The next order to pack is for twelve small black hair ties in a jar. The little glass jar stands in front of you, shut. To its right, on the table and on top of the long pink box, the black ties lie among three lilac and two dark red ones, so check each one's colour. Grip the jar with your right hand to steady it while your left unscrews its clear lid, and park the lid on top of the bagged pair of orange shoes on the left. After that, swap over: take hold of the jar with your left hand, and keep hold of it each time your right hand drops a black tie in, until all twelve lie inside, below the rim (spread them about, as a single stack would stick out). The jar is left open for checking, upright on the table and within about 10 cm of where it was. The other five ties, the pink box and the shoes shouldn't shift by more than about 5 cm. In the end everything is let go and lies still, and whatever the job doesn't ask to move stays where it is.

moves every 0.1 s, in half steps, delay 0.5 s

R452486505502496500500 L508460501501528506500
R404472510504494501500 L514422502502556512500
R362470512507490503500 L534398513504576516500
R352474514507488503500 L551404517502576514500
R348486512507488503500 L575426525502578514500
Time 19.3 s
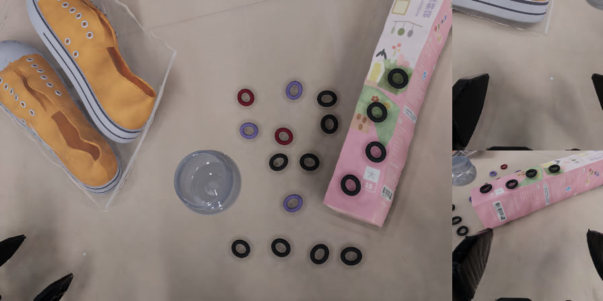C567 R515657274435539565573510568082e519634203 L390668263552552568583491444082e382630191

R348494510506488501500 L588444532502578516500
R350502510506488501500 L596476532500576514500
R350510508504488499500 L597498530496576515500
R352522508504488499500 L595518530494574515500
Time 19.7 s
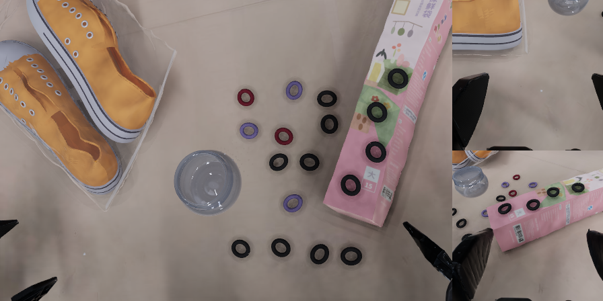C567 R500654276433538563571508570082e517636201 L394656264567556548560497420082e375623198

R351530506504488497500 L591532529492574517500
R373552503504488497500 L586558522489574522500
R393572500504490497500 L580574521488576528500
R437554497504492497500 L566578525494576531500e609514619
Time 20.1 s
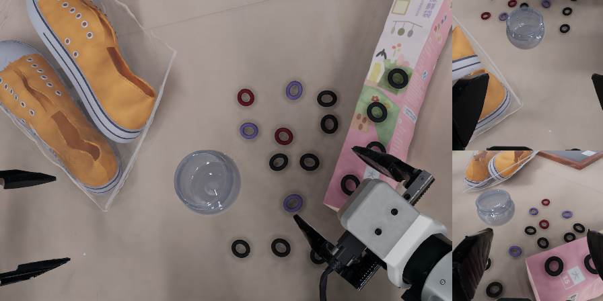C567 R474652279428534561566506575082e511642205 L410646272577563514514506401082e368617219

R465522495504494499500 L557576530500574530500e621472609
R485500496 L522554523503546522500
R490496498 L499530510500520512500
R489496496 L488506504
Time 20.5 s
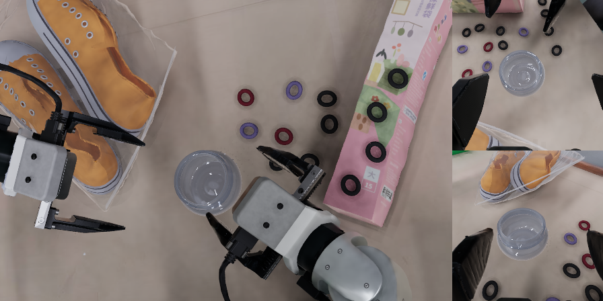C567 R452658281425533558562504578082e503648211 L430648278572566478465507406082e376619246

R487494496 L501492506
R492494497 L505488507
R494496499 L505488509
R496496499 L503490508
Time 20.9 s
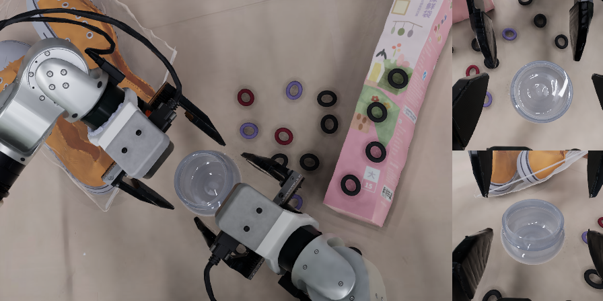C567 R447664281425533557561503579082e500649212 L440659282549575455432499426082e393619263

L503492504
L502496502
L500496502
hold
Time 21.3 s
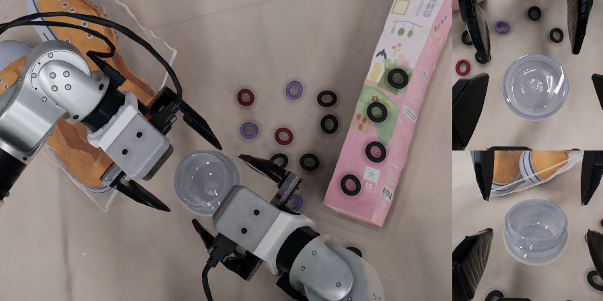C567 R446664281424533556560503580082e499649212 L439660282547575454432498427082e394619263

hold
hold
hold
R488524512 L498516500
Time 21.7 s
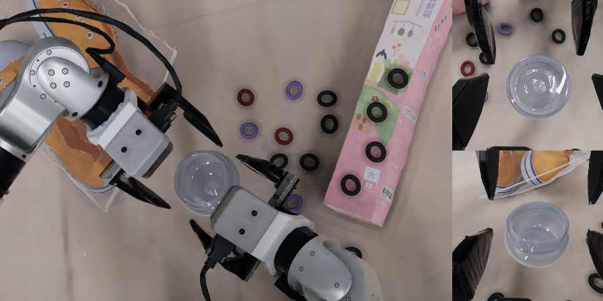C567 R446663281424532556560503580082e499649212 L440659282547575454432499427082e394619263

R473548522 L498532498500498498500
R469554525 L498544498
R475550520 L498546498
R486530512 L496536499500500502495e509500505
R491516507 L496530499501500504495e507494505
R496508503500500500478 L497516496500500502469
R496502501500500500478 L499512496498500500471
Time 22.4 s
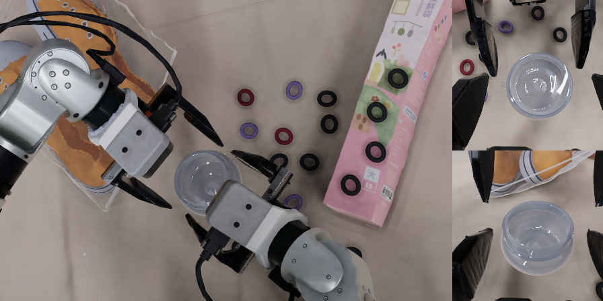C567 R443667283424532557560503580082e497650214 L440661282549575455432499427082e394620263

R500502502500500500487 L499506496498502500484
R500504502500500498487 L499506496498502500485
R500504502500500500487 L499506496498488500485
R500504500 L501504496498476500485e468480491
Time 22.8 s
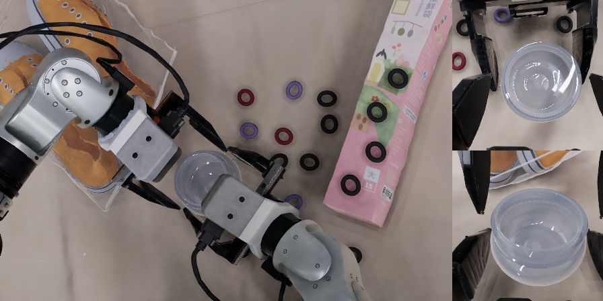C567 R440672285424533556560503580078e494651217 L439666283548575456433500426072e395621264

L499504494498452502490e446474478
L503506492496438501490
R504504499 L501504496498428500490
R504502501 L504504497498426500490
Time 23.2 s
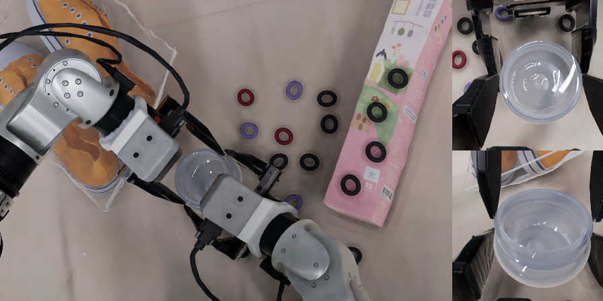C567 R440672285424532556560503580073e494651217 L439666283549575456433500425065e395620263

R504502501 L505504495498426500490
R504502501 L501504496496424501490
L503504495496426501490
L501504496496426501490
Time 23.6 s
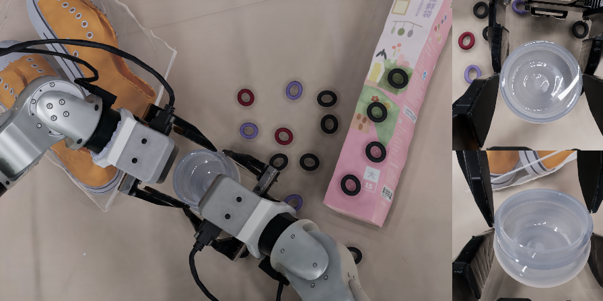C567 R439672285423532556560503580073e493651217 L439666283560575472458500409065e387616260

L499504494496426501490
L499504492496426501490
L497504494496424503490e500540486
L497504494496424503490e506550489
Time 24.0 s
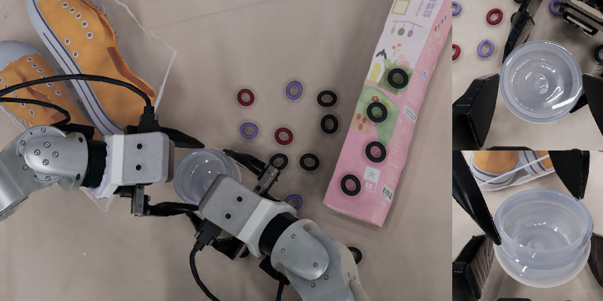C567 R439672285424532556560503580073e493651217 L439666283566575502502500400065e379614254

L497490494498452500490
L497482492496480503490
L491470491
L485468492
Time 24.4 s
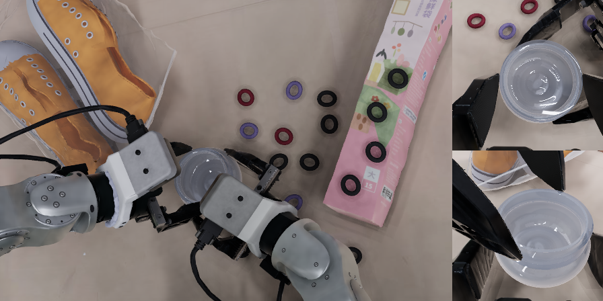C567 R440672286424532556560503580073e493651217 L439666283559575531547500412065e377615251

L487480492
L496490499
hold
hold
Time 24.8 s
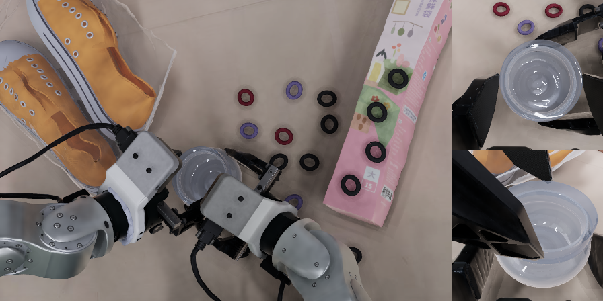C567 R440672286424532556560503580073e493651217 L439664283548575545569500427065e378619250

hold
L473460522
L446420542
L411420570
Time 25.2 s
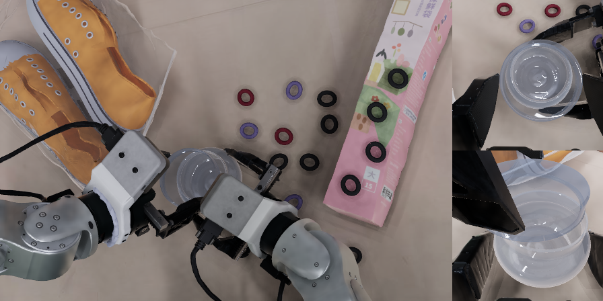C567 R440672286424532556560503580073e493651217 L437661282547577543568499427065e376615249

L398444578
L384480592
L373498602
L401524581
L423544556505496503490
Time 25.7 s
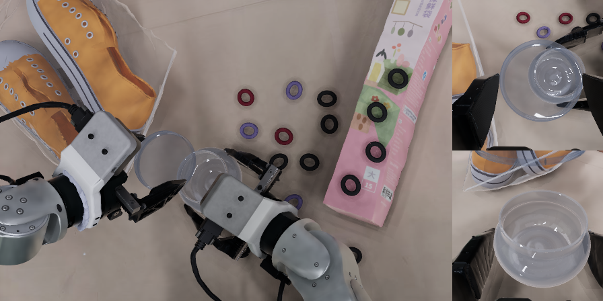C567 R440672286424532556560503580073e493651217 L431653287547576544568500427065e374609248

L460538528
L478524513
L489510508
L492506503
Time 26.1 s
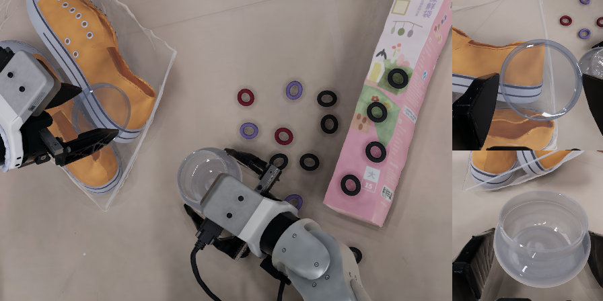C567 R440672286424532556560503580073e493651217 L414649301549576542568497427065e372604245

L492504503
L492504503
L492504503
L492504503
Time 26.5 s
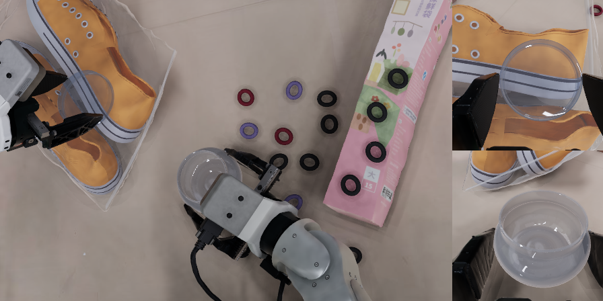C567 R440672286424532556560503580073e493651217 L408654306549575544568498427065e373607246

L494504501
L496502501
hold
hold
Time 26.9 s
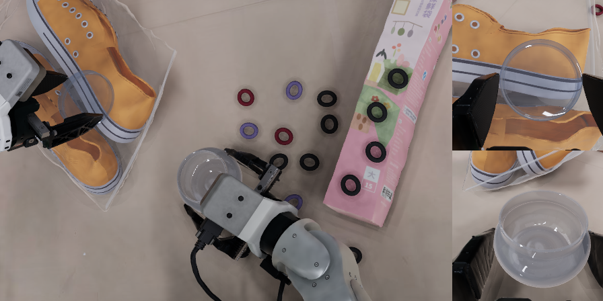C567 R440672286424532556560503580073e493651217 L408654306549575544568498427065e373607246

hold
hold
hold
R500500498500500500514 L500500500500500500517
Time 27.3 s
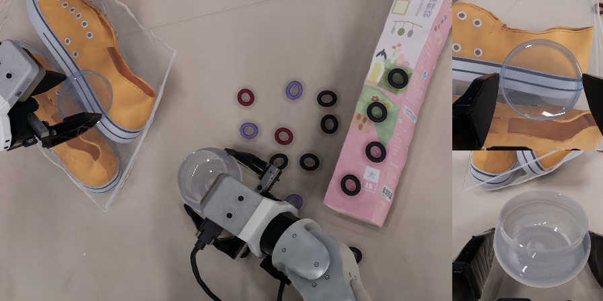C567 R440672286424532556560503580073e494651217 L407654306549575544568499427065e373607246

R500500498500500500509 L500502500500500500517
R505494495500500500507 L500494500500500500513
R510478497506498501500 L502488500
R528468484 L502466500
R542462472 L502444502
R546414469495500493500 L541450466512500486500
R547372473487498480500 L579466430523498474500
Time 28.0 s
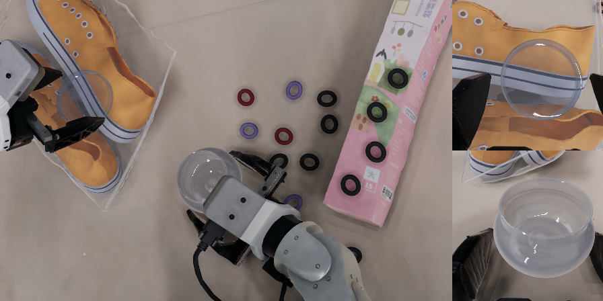C567 R440674285425535556561504580080e494650216 L407655306548576544569499427080e373607246

R573378459479496471480 L614476408533500463500
R602414438475496467480 L635470413540502456500
R625480427471498466467 L627492419542500455500
R629514430475498465477 L622512419540500454500
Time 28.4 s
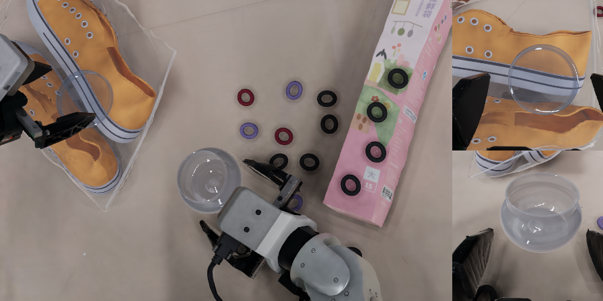C567 R446671281425537555560503580081e499649213 L406650306547576545569500428081e372605244

R611566445475498465474 L590546438537500460500
R582588464481496468485 L559568459536498468500e518652459
R545564489491498481492 L523552480524498484500e517598463
R520528501501498490500e511484492 L507522491514500496500
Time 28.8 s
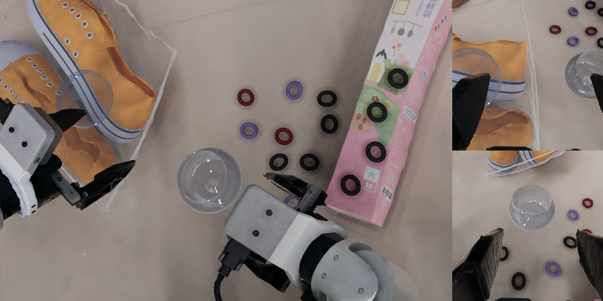C567 R460654273432556548559502581058e509644216 L421650291557560557571500429081e369602235

R505500509506500497500 L500494500508504503500
R505496507 L505494495
R501494508 L507496493
R501494508 L507496493
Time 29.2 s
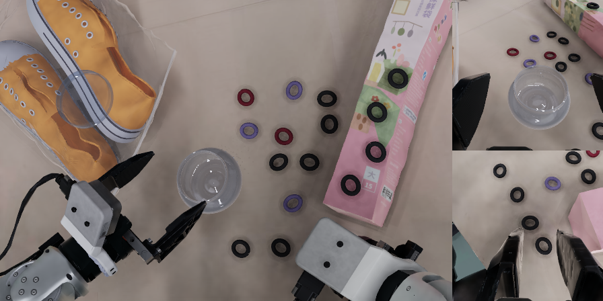C567 R478666262445576534558505581029e519635207 L436659281566533567572496431081e370621232

R503496508 L507496493
R503496506 L505498495
R503496504 L501500496
hold
